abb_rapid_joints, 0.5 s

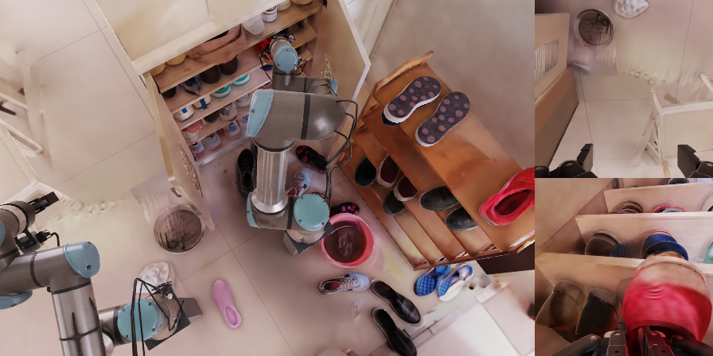R joints 52 -69 117 -186 -81 -31, 640 -579 729, 67 -31 -67, 16 95 -28, 16. L joints 71 -125 111 -103 -82 -15, 379 356 986, 47 -1 -88, 2 100 0, 87. Camera -148 -45 1979, 25 -16 -95, -53 -85 0
T_ROB_R: MoveAbsJ [52.3,-68.6,117.5,-185.6,-80.7,-30.9], vmax, fine, tool0;
T_ROB_R: g_MoveTo 16.0;
T_ROB_L: MoveAbsJ [71.2,-125.3,111.4,-102.8,-81.9,-15.3], vmax, fine, tool0;
T_ROB_L: g_MoveTo 86.9;

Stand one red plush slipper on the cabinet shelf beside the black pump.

T_ROB_R: MoveAbsJ [53.5,-66.3,115.9,-188.1,-82.6,-29.5], vmax, fine, tool0;
T_ROB_R: g_MoveTo 0.4;
T_ROB_L: g_MoveTo 87.0;
